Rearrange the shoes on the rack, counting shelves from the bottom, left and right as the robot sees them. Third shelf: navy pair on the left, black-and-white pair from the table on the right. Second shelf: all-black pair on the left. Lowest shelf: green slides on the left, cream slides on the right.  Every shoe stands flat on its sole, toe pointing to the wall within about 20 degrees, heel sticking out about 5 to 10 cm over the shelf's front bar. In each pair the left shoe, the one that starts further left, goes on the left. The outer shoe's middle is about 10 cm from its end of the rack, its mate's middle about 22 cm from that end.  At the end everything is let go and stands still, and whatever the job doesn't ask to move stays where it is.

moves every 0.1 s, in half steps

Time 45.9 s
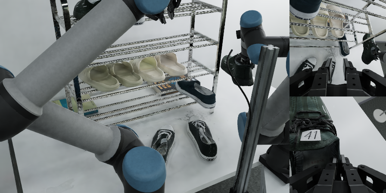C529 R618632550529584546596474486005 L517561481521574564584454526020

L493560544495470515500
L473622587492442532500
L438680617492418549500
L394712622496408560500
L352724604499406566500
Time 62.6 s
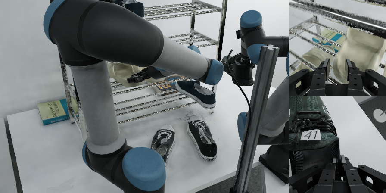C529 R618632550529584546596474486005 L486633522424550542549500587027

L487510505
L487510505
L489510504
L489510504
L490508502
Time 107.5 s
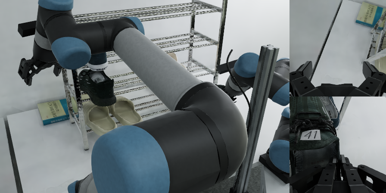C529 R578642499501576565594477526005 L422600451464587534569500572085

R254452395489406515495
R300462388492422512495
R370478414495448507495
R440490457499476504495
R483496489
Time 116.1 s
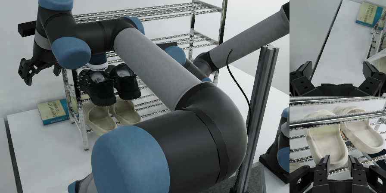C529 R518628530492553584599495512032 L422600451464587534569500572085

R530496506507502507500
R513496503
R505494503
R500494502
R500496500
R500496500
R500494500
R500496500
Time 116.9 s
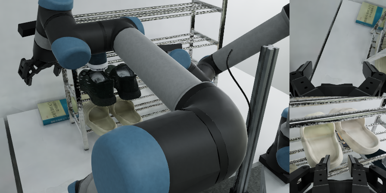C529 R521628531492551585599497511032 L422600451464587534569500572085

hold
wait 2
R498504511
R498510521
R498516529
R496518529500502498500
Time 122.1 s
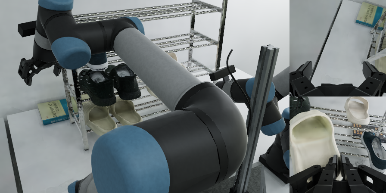C529 R553634494456545577584490554006 L422600451464587534569500572085

R508504490
hold
R502504500
hold
hold
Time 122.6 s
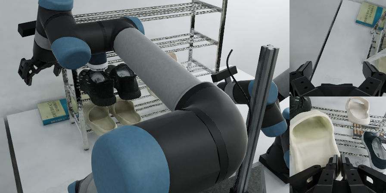C529 R553634494455545577583490555006 L422600451464587534569500572085

hold
hold
R491524498497500495494
R478576490488496482494
R468626484482494471494
R474618483482494473494
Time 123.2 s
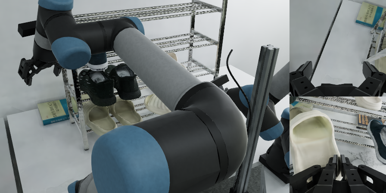C529 R550649492459555572580484557006 L422600451464587534569500572085

R488566490491498486494
R495516497
hold
hold
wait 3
R494500511500504502494
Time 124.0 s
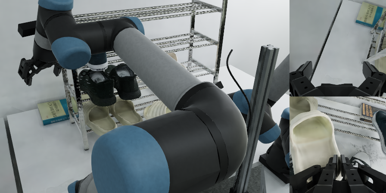C529 R549654491461559571580483558006 L422600451464587534569500572085

R484506542501516506494
R470514586502532510494
R464528626503544514494
R470542651505552515494
R483556659506554517494
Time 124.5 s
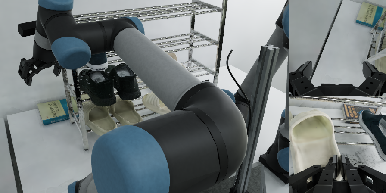C529 R543659514477554581594490533006 L422600451464587534569500572085

R498564649508552517494
R511562622507542515494
R512546579506528509494
R507520535503514504494
R502504510
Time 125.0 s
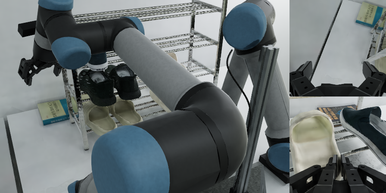C529 R544669534494550587600497509006 L422600451464587534569500572085

hold
hold
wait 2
R500508500
R498518500500498502494
R498516500500498502514
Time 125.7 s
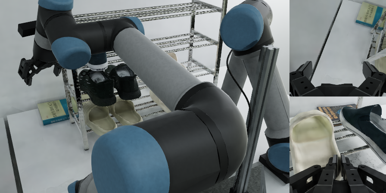C529 R544671535494549587600497509006 L422600451464587534569500572085

R498508500500498500511
R502502500500500498511
hold
hold
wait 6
R499486496
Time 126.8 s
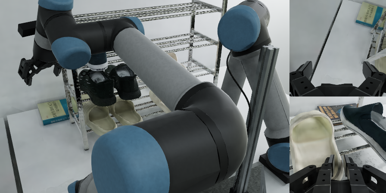C529 R544672535494549587600497509017 L422600451464587534569500572085

R500470492
R502458471500500500510
R505458454500500502510
R505458442500500502510
R503458444
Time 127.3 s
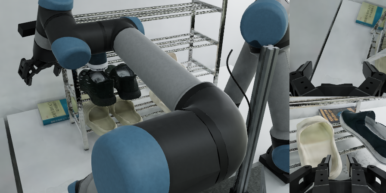C529 R544664528494549587600497509027 L422600451464587534569500572085

R501472465
R501486484
hold
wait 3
R503500505498498498500
R508500519491496494500
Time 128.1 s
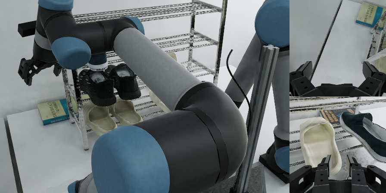C529 R545661523493550587600497509027 L422600451464587534569500572085

R520498537483492489500
R531496551476488484500
R543494559470482484500
R550490557469478486500
R555486550469474490500
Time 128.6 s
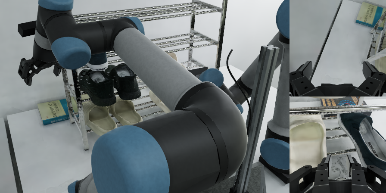C529 R553660535490568573597489524027 L422600451464587534569500572085

R555482540473472495500
R551478530477472499500
R547476519482474504500
R537476511489476504500
R528480507493482506500
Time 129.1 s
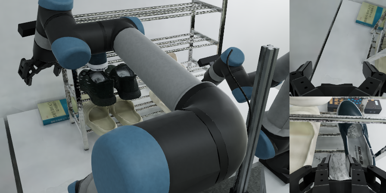C529 R563655540476577559590495544027 L422600451464587534569500572085

R515486505497488505500
R507496503
R502500500
hold
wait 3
R505504503498498498500
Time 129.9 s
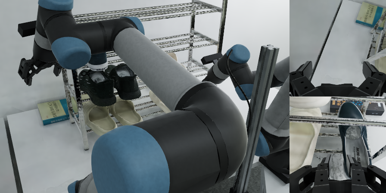C529 R565654541472577557588496547027 L422600451464587534569500572085

R518508509490490502500
R527508513487484505500
R525502513489486508500
R511500506495492505500
R504500501
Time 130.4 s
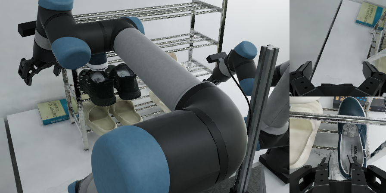C529 R569655542466580549584503555027 L422600451464587534569500572085

hold
hold
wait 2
R497508507
R492518512
R489526517
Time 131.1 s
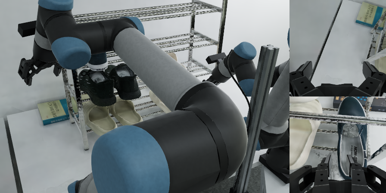C529 R568657544465580549584503555027 L422600451464587534569500572085

R489528517
R491528516
R493524514
R492520512
R492518510
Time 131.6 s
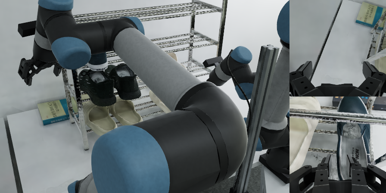C529 R566662547465580549584503555027 L422600451464587534569500572085

R490518510
R492516512
R492514512
R494512511
R494510509
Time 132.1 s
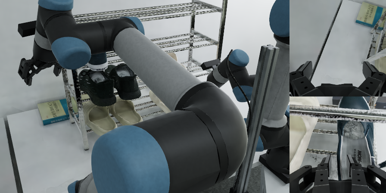C529 R565666549465580548584503555027 L422600451464587534569500572085

R494510509
R494508509
R494508509
R496506509
R495504507
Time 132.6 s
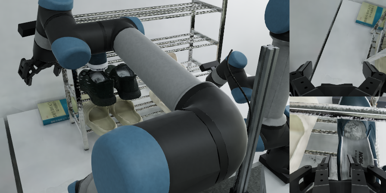C529 R564668550465580548584503555027 L422600451464587534569500572085

R497502507500500500473
R497500505500500500473
R499498504502500500473
R499498504502500500488
R499498504502502500494
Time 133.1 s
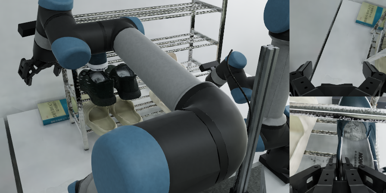C529 R564668550466580549584503555006 L422600451464587534569500572085

R498500502500500500494
R498498502500500500494
R500498502
hold
hold
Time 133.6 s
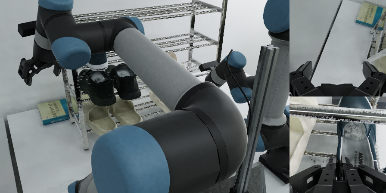C529 R564668551466580548584503555006 L422600451464587534569500572085

hold
R500486500
R500474500
R500476500
R500488500
hold
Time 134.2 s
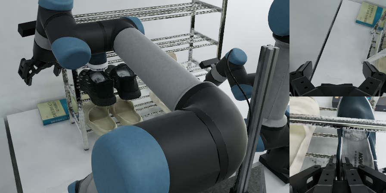C529 R564665550466580549584503555006 L422600451464587534569500572085

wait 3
R496498493
R489492474495504497494
R479484445491506494494
R472474414488510490494
R473466389489512488494
R482456371493514487494
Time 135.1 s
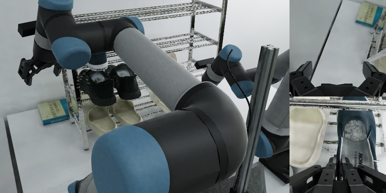C529 R559660534474586545587501549006 L422600451464587534569500572085

R496446362495514485494
R513440363499514486494
R527438370503512487494
R538442384510510490494
R542446404511508492494
